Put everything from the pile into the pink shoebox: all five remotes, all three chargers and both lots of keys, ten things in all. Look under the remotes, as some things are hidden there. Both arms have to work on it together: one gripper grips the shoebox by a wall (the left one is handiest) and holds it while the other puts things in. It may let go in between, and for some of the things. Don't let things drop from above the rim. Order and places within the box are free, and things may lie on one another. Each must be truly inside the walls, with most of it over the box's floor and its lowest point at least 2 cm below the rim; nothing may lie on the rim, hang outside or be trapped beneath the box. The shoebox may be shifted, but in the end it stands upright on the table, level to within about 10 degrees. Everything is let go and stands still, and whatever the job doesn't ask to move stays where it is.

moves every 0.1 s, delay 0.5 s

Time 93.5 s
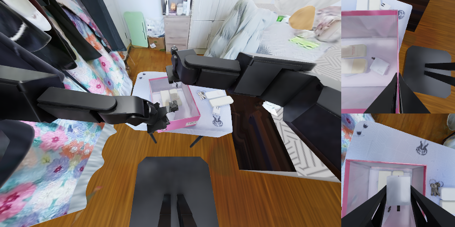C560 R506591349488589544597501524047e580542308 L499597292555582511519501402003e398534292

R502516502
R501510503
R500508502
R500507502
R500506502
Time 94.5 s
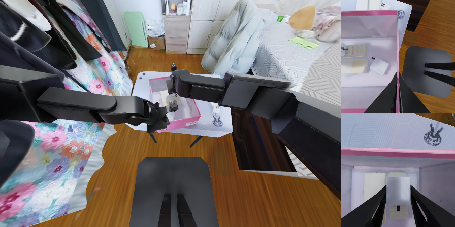C560 R506609350491590543598500521047e577554305 L499597292555582511519501402003e398534292

R502502501
R502503501
R502502501
R502503501
R502502500
R502502500
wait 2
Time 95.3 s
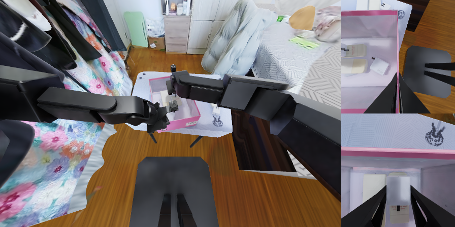C560 R506610351490590543598500521047e577555304 L499597292555582511519501402003e398534292

R501501500500500500515
R501501500500500500515
R501490500500501500514
R500475501
R497452503
R494436502503497501500
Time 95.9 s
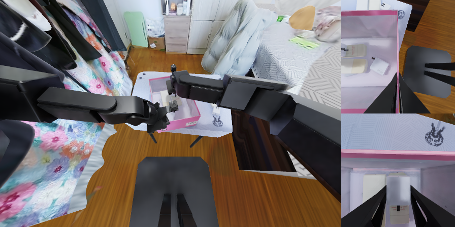C560 R506610351490590543598500521047e577555304 L499597292555582511519501402003e398534292

R494443502503490500500
R497458500502484498500
R503471498501482496500
R503473498501481496500
R505474497501481496500
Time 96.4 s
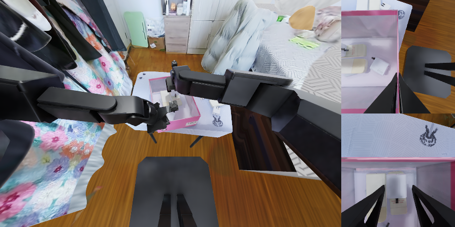C560 R507602351493591542598500518060e577550306 L499597292555582511519501402003e398534292

R508477495501481496500
R514485492501481496500
R517488491501482496500
R520491488500482496500
R519491488500481496500
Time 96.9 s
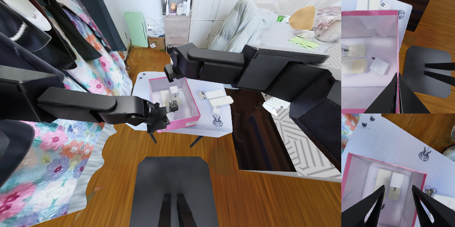C560 R506586351486591539589494545060e583536308 L499597292555582511519501402003e398534292

R520492488501481496500
R520493488501482496500
R520493487501482496500
R520493487500482496500
R520493488500482496500
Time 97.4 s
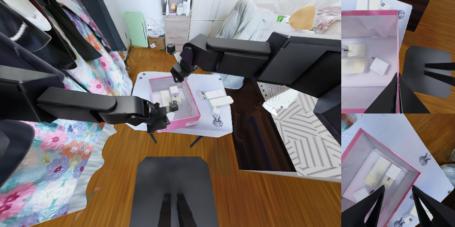C560 R513583347481593532568488573060e594528305 L499597292555582511519501402002e398534292

R520494489501482496500
R521496491501482496500
R521497492501482496500
R522497494501484496500
R522498495502484495500
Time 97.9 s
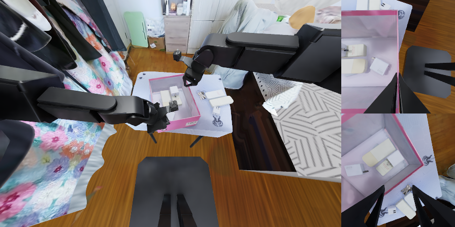C560 R522583341479595525538485591060e604522300 L499597292555582511519501402002e398534292

R522499495502484495500
R521500494501483496500
R521501495501483496500
R521502495501484495500
R520502495501484495500
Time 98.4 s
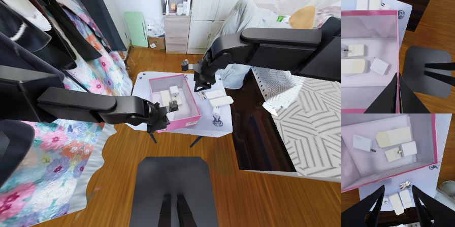C560 R531584334478596516502484599060e610518296 L499597292555582511519501402002e398534292

R519502494500484496500e507503494
R520503495501484496500e508506494
R517506494501484497500
R517507491500483496500
R516506492500483497500
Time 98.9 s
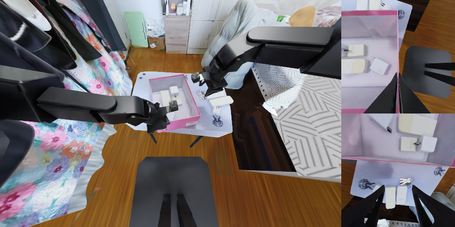C560 R540588329482598509468485593060e613516294 L499597292555582511519501402002e398534292

R515505492500483497500
R515506490499483497500
R513506488499482498500
R510505486500482499500e507500494
R507505485500481499500e504477498
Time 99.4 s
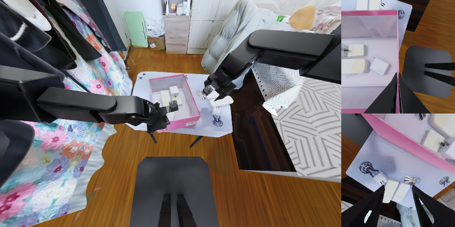C560 R550593326490599505437490577060e615520292 L499597292555582511519501402002e398534292

R515502487501478494500
R507506487499485497500
R505510488499492498500
R502508493500496500500
R502506494e498489502
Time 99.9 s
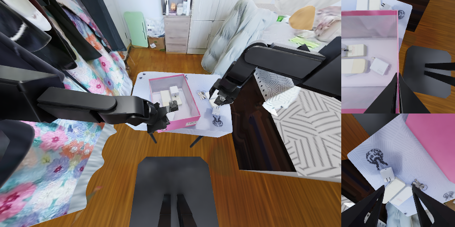C560 R559600323495600501417496556060e617527290 L499597292555582511519501402002e398534292

R502506495500497500500e497489502
R505502499501497498500
R499500501
R498502499500498500500
R499503498
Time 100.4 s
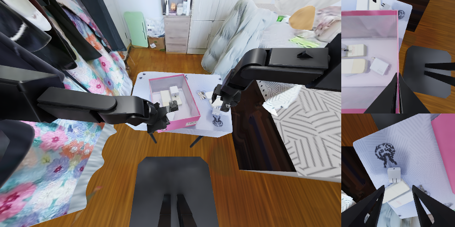C560 R562605320499600500409499541060e617520291 L499597292555582511519501402002e398534292

R500501498
Re498493501
R499498500e498493501
R499495502
R497494504
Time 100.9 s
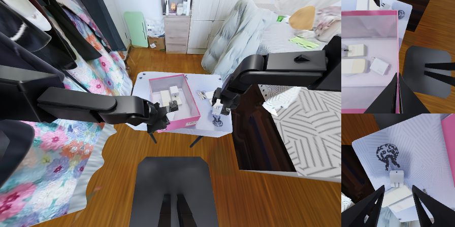C560 R564608319500600500408500539060e616518292 L499597292555582511519501402002e398534292

R497494504
R497496503
R497498500
R498499499
R498499500
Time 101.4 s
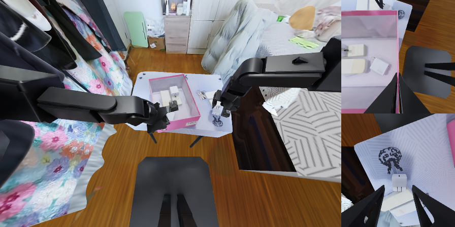C560 R565609317501600498408501538060e616518292 L499597292555582511519501402002e398534292

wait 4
R500503500500499500500
R500506500
R500506500
R500508499
R501511499
R503511498499499500500
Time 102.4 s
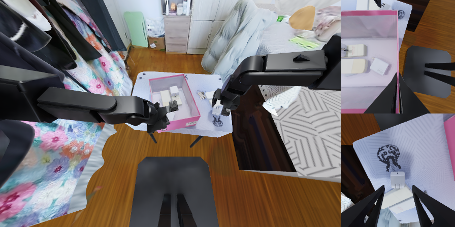C560 R564608318500600500407500538060e615517292 L499597292555582511519501402002e398534292

R504511498
R505511498
R505510499
R505512498
R504512499
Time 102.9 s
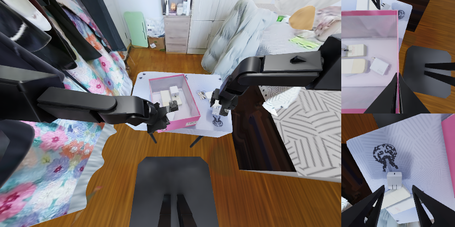C560 R562609319499600501407499536060e614518293 L499597292555582511519501402002e398534292

R504511498
R503511498
R503511498
R503511498
R504508498
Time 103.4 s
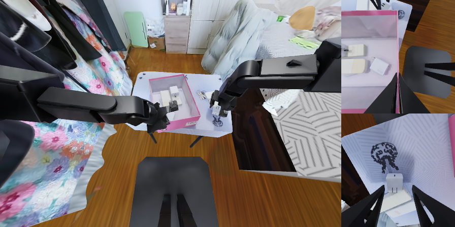C560 R563612320498600501407498535060e614519293 L499597292555582511519501402002e398534292

R504506499
R503505498
R504505498
R503505498
R503505498
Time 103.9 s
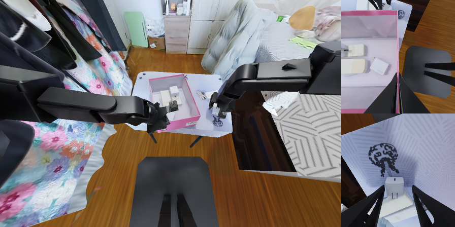C560 R563615319498600500407498536060e614521294 L499597292555582511519501402002e398534292

R503504499
R502502500
hold
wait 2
R500500500500500500460
R500500500500500499460
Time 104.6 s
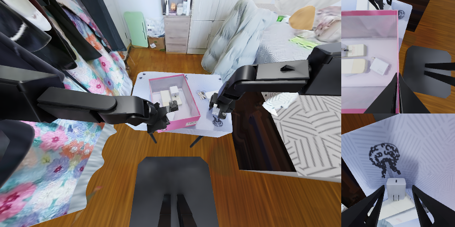C560 R563616319499600500407499536060e614521294 L499597292555582511519501402002e398534292

R500500500500500500460
R499500500500500500466
R500500500500501500466
R500500499500501500466
R499489500
R498479499
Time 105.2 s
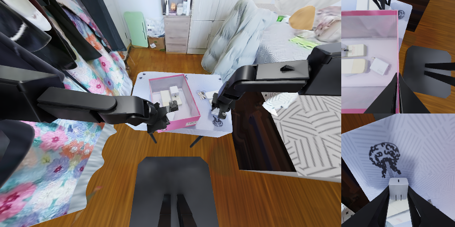C560 R564616319499600500407500536036e614521294 L499597292555582511519501402002e398534292

R486464501501506501490
R475453503502513502490
R466452505503515503490
R463458504503516502490e485479511
R466461510503517501490e475452517
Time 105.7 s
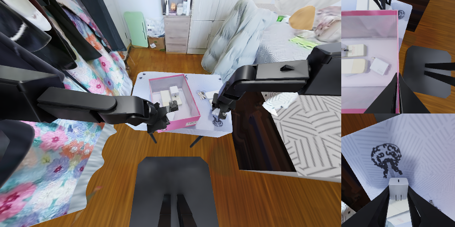C560 R564616318501600499407501537036e613521294 L499597292555582511519501402002e398534292

R478456512504517496490
R474463508503518497490
R470471503502516497490
R465481499501514498490
R466488499501512499490
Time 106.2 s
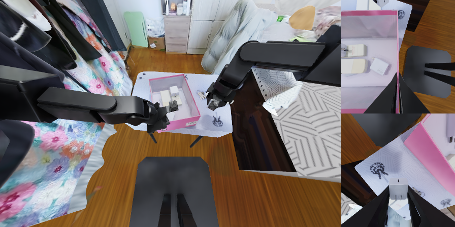C560 R549596315497600497421499561036e611517295 L499597292555582511519501402002e398534292

R472494496500509499490
R473502497501510499490e482506510
R469508497501514500490e482514511
R475510492498508501490
R486518492498506500490
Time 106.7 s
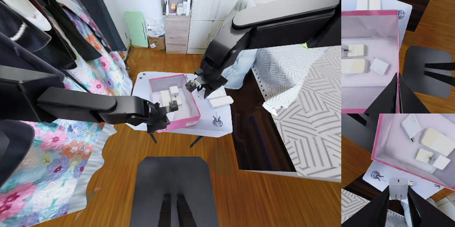C560 R533581319499600500447499585036e597497301 L499597292555582511519501402002e398534292

R492525498500512501490
R494529494499511500490
R494531493499504499490
R493531496499500500490e495531505
R494533497e496534504
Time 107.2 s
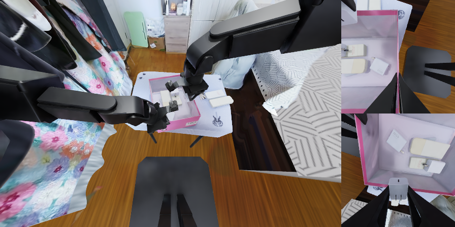C560 R520585319500600501466499594036e587501307 L499597292555582511519501402002e398534292

R495523499499502501490
R496515502
R497513504
R498516500
R499515499
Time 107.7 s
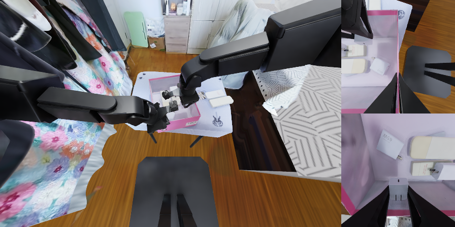C560 R518601317500600500478500597036e584512309 L499597292555582511519501402002e398534292

R499510501e500513500
R499508502e501512499
R498506500
R499504502
R499504503
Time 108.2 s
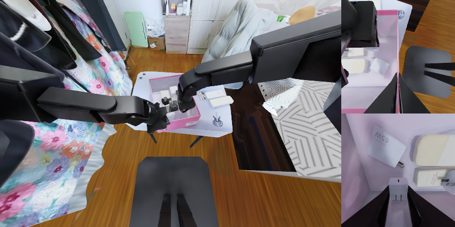C560 R516610317500600500479500598036e583521310 L499597292555582511519501402002e398534292

R498506502
R498504500
R498502500
R498502500
R498502500
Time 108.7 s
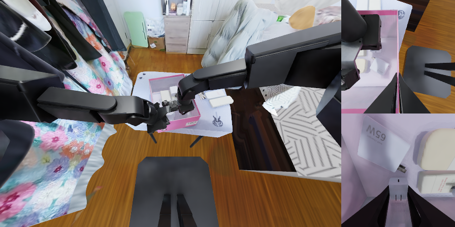C560 R517615318500600500479500598036e582526310 L499597292555582511519501402002e398534292

R498502500
R498502500
R498502500
R498502500
R498502500
R498501500500500500523
R498501500500500500523
R498491500500500500521
R500479501
R503461502
R504446503
R508439503501499504500e527466491
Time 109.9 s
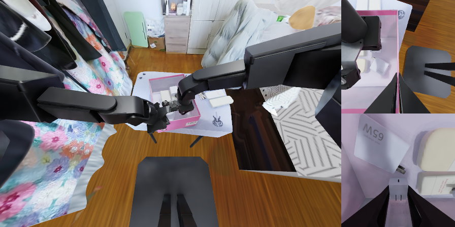C560 R516616318500600500479500598045e582526310 L499597292555582511519501402002e398534292

R510440502500499506500e531468487
R521450504499499510500
R532458509499498512500
R541476511499501509500
R541490512500502507500
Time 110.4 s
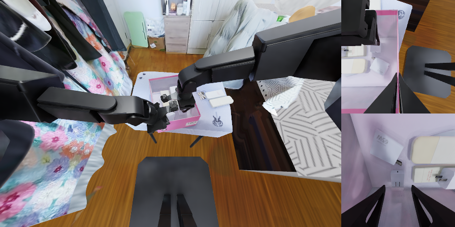C560 R517603318500600500479501598057e585519309 L499597292555582511519501402002e398534292

R536497512499501506500
R537502513499502507500
R539507515499503507500e529514479
R539509512498503506500
R535512513499503506500
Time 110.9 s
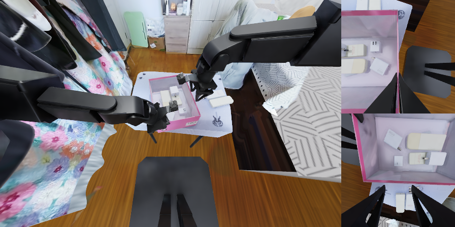C560 R529585321485599496476501597057e603510300 L499597292555582511519501402002e398534292

R534514512499503507500
R534516512499503507500
R535517512498503506500
R534515512498503506500
R530514511499503506500
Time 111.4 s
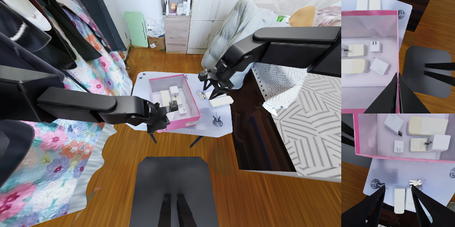C560 R545589325473596492473500596057e615515292 L499597292555582511519501402002e398534292

R523508508500503504500
R515509505500503502500
R510510504
R508512502
R507509502499501501500
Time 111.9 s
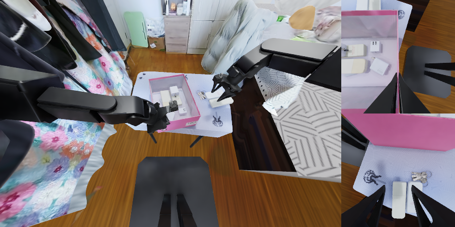C560 R559598330462592489472500596057e621524287 L499597292555582511519501402002e398534292

R505505503
R503504503
R501504502501500501500
R501504502e498495503
R502504501500500501500e498494503
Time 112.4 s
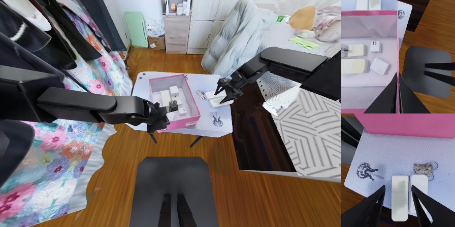C560 R565605331459591489475500597057e622529285 L499597292555582511519501402002e398534292

R505503501
R501498503
R499497503
R499496502
R499496502
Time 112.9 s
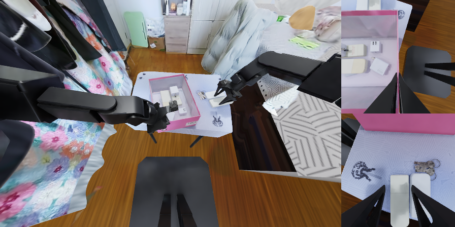C560 R566609331457590489476500597057e622531285 L499597292555582511519501402002e398534292

R499496502
R499496502
R499496502
R499496501
R500497501
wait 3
R501502500
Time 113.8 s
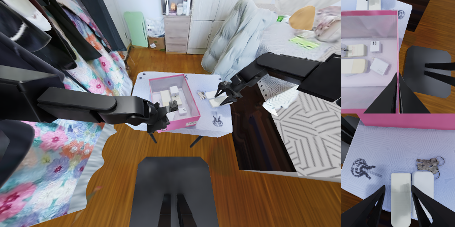C560 R567610332458590489475500597057e622530285 L499597292555582511519501402002e398534292

R501506500
R500509500
R499509499
R499508498
R500506499
R500504499
R500504499
R500504499
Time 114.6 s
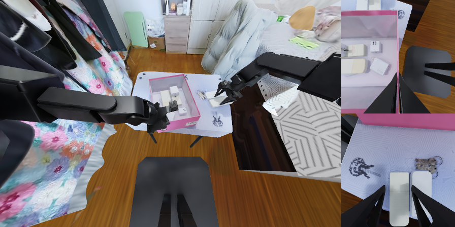C560 R567610332458590490475499597057e622530285 L499597292555582511519501402002e398534292

R500504499
R500504499
R500502500
hold
hold
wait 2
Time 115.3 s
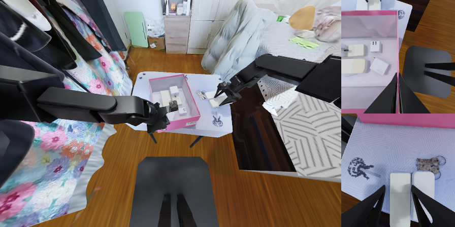C560 R567612332458590489475500597057e621531286 L499597292555582511519501402002e398534292

R500503500
R500506500
R499505500
R500505500
R500506500
R500506500
R500508498
R500511498
